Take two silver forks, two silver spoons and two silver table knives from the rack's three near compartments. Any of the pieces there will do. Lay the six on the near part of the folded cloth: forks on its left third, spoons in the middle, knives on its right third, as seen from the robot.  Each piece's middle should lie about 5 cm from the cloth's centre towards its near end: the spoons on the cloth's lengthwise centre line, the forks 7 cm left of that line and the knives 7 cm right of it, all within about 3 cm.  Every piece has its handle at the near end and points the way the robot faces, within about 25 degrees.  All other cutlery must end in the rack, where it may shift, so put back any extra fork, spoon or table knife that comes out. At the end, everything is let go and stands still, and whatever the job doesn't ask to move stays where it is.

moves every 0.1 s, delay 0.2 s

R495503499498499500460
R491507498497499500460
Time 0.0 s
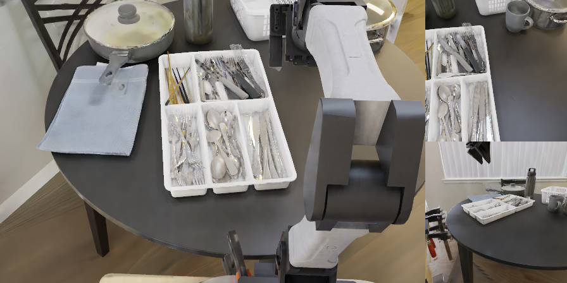C545 R540624427504568573600497498073

R480516494492497501464
R470525491488497501486
R475527490487498501506
R475535487483499500500
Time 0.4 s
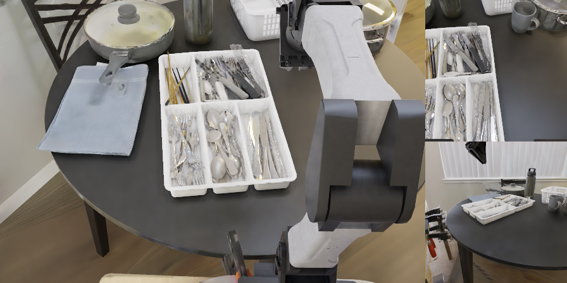C545 R535624427500568573600497503025

R476540484480500500500
R471543481478500499500
R468544480478499499500
R472540480479500498500
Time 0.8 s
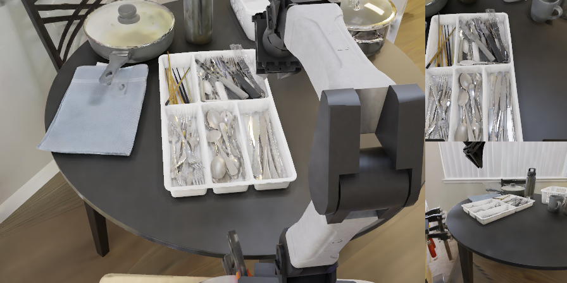C545 R524632426495576565600499508023

R477535482481500498500
R485528484484501498500
R489524486486502498500
R491521486488502497500
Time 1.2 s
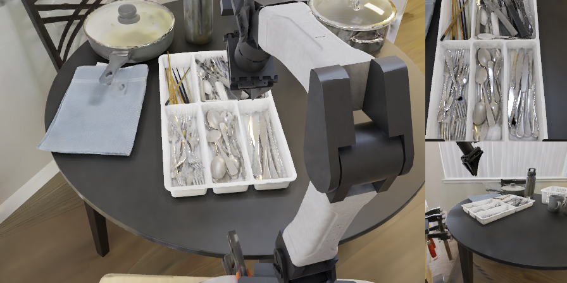C545 R515640423493583555599500513023

R491520487488501497500
R492520487489501497500
R495519488489501497500
R497517489490501497500
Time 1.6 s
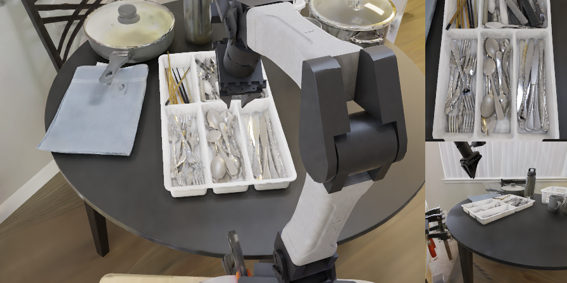C545 R510643421492587549599502514023

R497517489490501497500
R496517489490501497500
R496517488490501497500
R498515489491501497500
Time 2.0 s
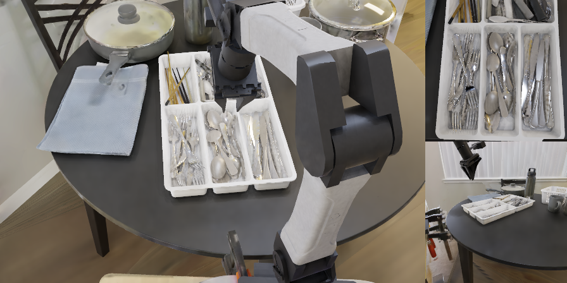C545 R508645421492588547599502514023

R501513489492501497500
R502512490492501497500
R502512490493501497500
R502512490493501497500
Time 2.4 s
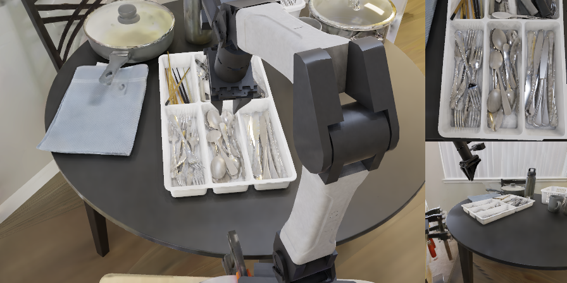C545 R507646420492589545599502514023

R502512491493501497500
R503511491493501497500
R503508494495501497500
R502503497
hold
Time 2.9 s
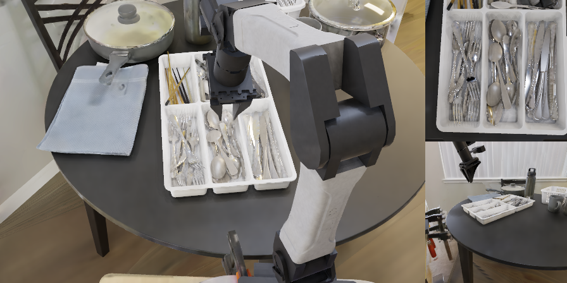C545 R508649418494592540599501514023

R500498501
R500498502
hold
hold
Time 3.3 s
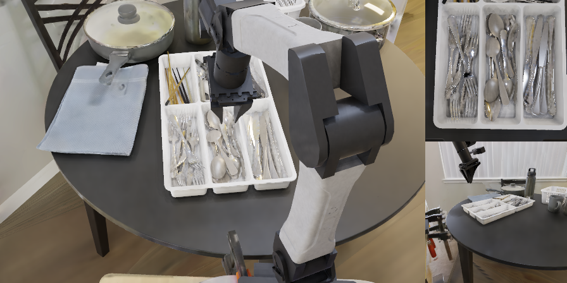C545 R508649418495592539599500513023

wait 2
R498503504499499500500
R495505507498499499500
R489513517495496498500
R483519524493494497500
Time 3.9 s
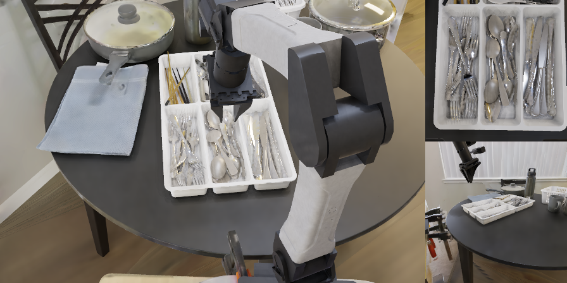C545 R507649419495592539599500513023

R476527534491492496500
R472532539490489496500
R470535542491488496500
R469536543492487497500
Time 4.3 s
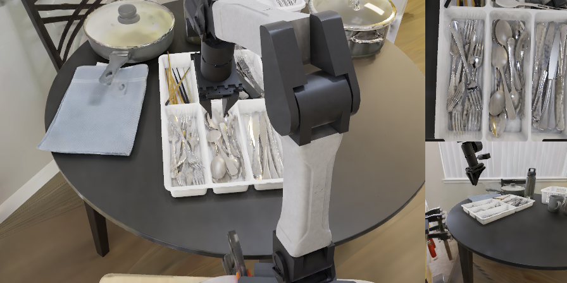C545 R502656428497595532599497517023

R470535540494487498500
R470533538496487499500
R474530532497487500500
R476528528498488500500
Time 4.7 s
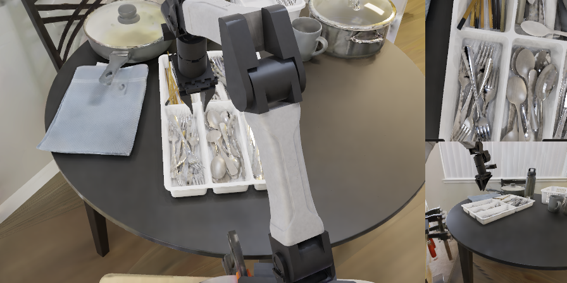C545 R490669447498596527596494527023

R481524520498490501500
R484521515499491501500
R488516507498492501500
R491512504498493501500
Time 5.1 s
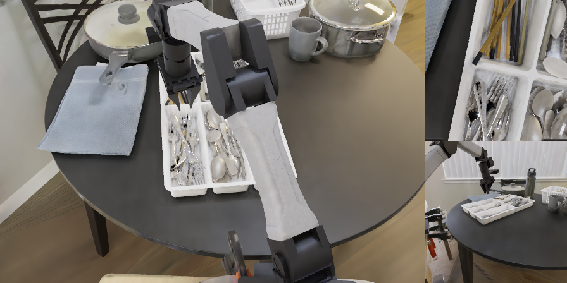C545 R484676457497596528594493533023

R494509500497494501500
R496507498497495501500
R497507496497496501500
R497507495497496501500
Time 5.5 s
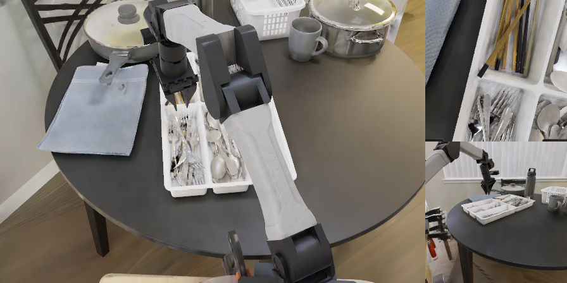C545 R482678460496596529593493536023

R497508495497496501500
R497508495497496501500
R498508495497497501500
R498507496497498501500
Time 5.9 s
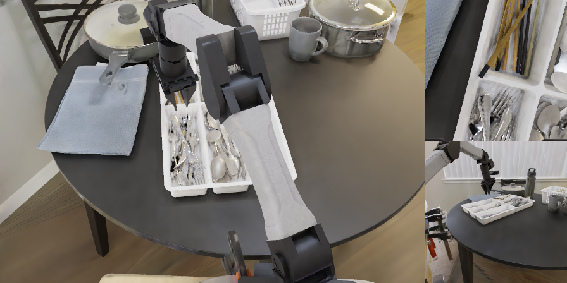C545 R481678459495596528592493538023

R500506497
R500504497
R501501499
hold
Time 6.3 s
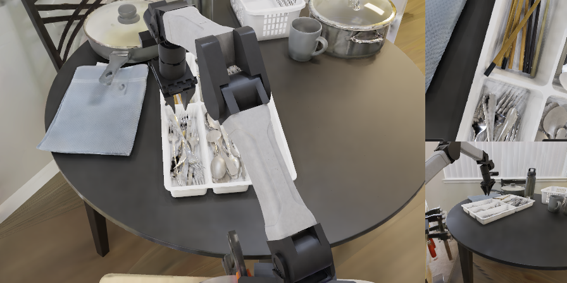C545 R481680459494596526592495540023

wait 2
R498504504
R495508509501500500500
R492519515
R490523517
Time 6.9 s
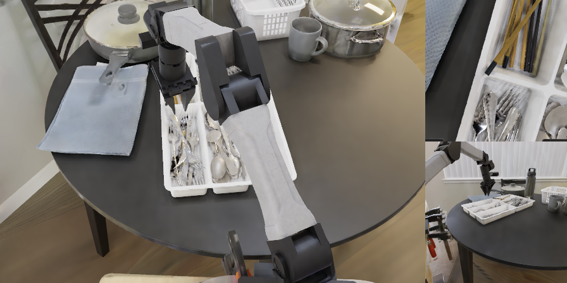C545 R481681459494597525592495540023

R491522515
R493518510
R495512507
R495506508502500501500
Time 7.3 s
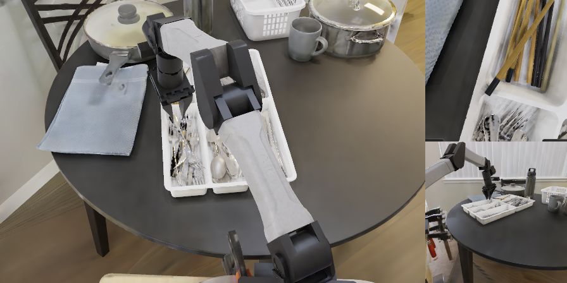C545 R479690462494597524592495540023

R494505509503500501500
R495507509
R496507507
R495503508
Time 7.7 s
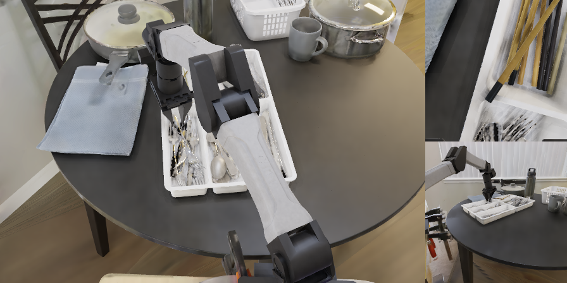C545 R479694462495597523591495540023

R496505507502500501500
R496507506
R496507506502500500500
R496502506
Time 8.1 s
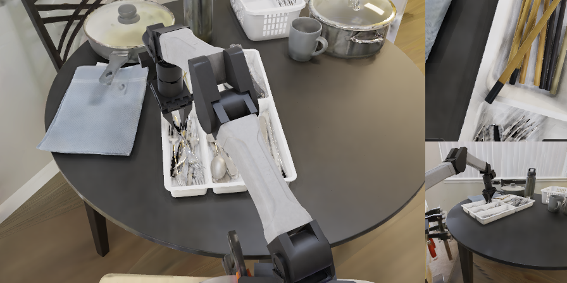C545 R479697461496598521591495540023

R496500507
R496498507503500501500
R496496508503500501500
R496496508503500501500
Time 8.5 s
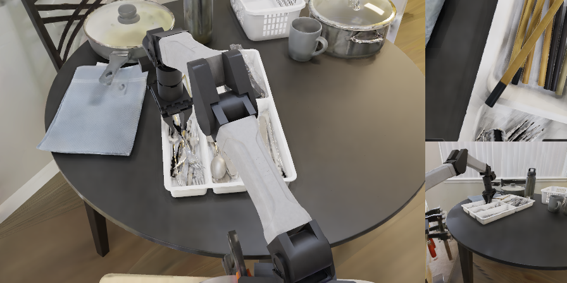C545 R479698461496598520591495540023

R496496507503500501500
R498497504
R499498503
R499498503
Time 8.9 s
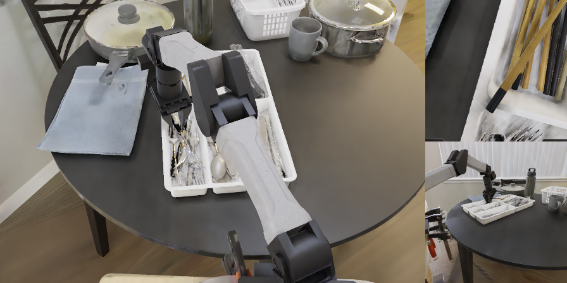C545 R478698462495597522591495540023

R499498503
R499498503
R499498502
R499499502
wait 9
R500499501501500500477
R500499501501500500477
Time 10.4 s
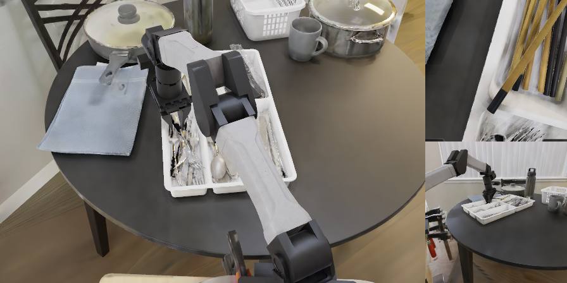C545 R478698463495597523591495540023

R500499500500500500487
R501499499500500500487
R501499499500500500487
R501494498
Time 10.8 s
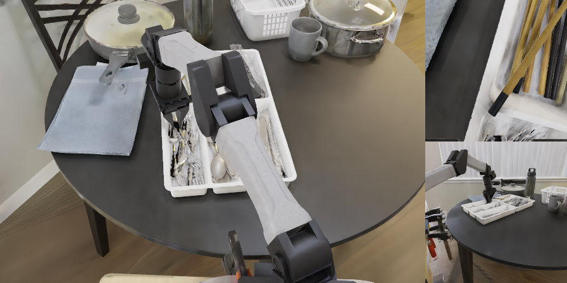C545 R478698463495597523591495541014

R501488498
R501476496
R501464493
R502452488
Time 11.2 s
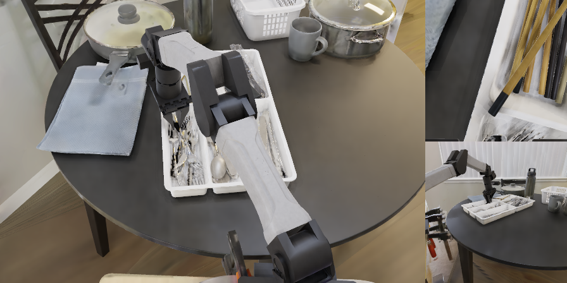C545 R478698463495597523591495541014

R503441483
R503443483
R504452485
R504469487
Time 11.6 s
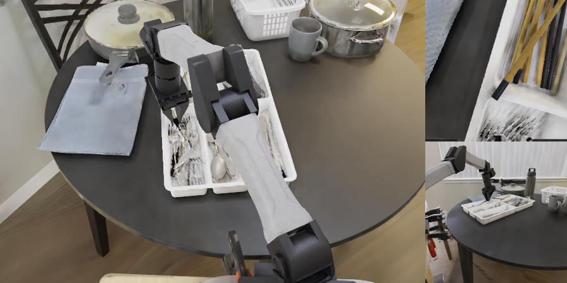C545 R477688461494597524591495541014

R506484487496502498490
R507491487495502498490
R507491488496502498490
R505490491497502499490
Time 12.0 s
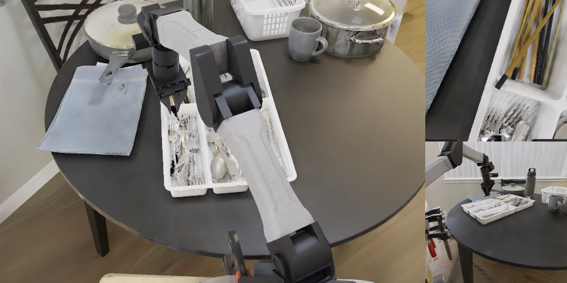C545 R477683460493597525591495542014

R505490491498502499490
R504491492
R503491495
R501490498
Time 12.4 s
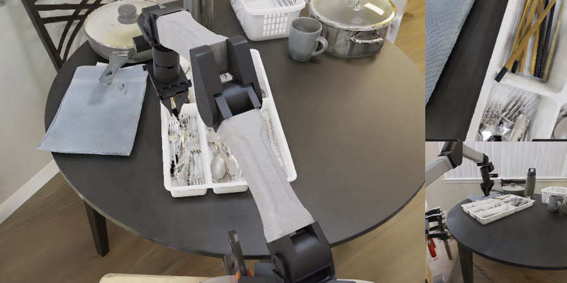C545 R478683458495597523591495541014

R500492500
R500495501
hold
R501503500
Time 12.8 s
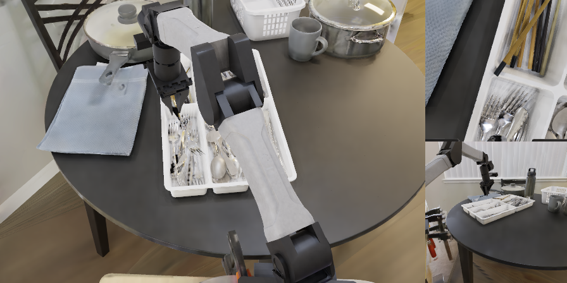C545 R478680458494597523592496540014

R501504500
R501503500
R500502501
R500502501
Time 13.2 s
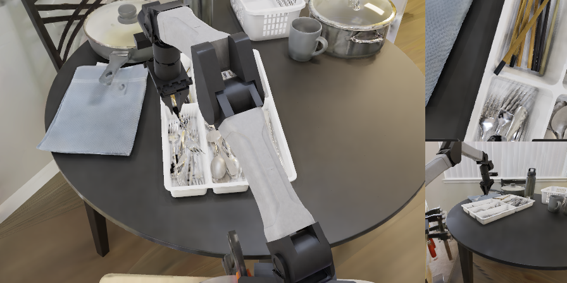C545 R478680457495597523592496540014

R500502501
hold
R499501502
hold
R495500501500496500490
R491499499500492501490
R479497496501483502490
R468495493502474503490
R454492489504463504490
R443489487506454507490
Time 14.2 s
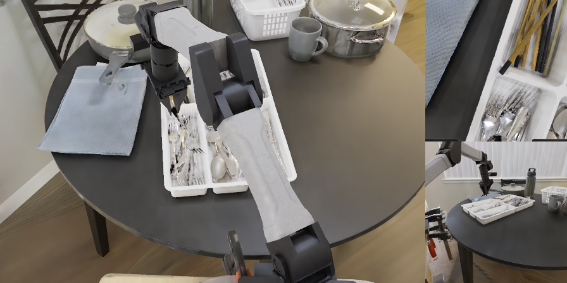C545 R475680456494597523587494549014

R437486488508449509490
R435484489509447510490
R436482491511447512490
R436481493513447513490
